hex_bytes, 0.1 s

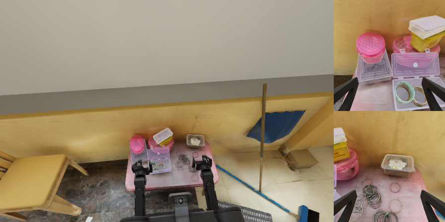R 234 1047 515, -9 34 94, 100 2 9, 99. L -204 1048 481, -5 35 94, 100 -3 6, 99. Camera 1280, -2 71 70, 100 2 0

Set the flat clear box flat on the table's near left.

8008008008007FF80002582684284A7E378787401E
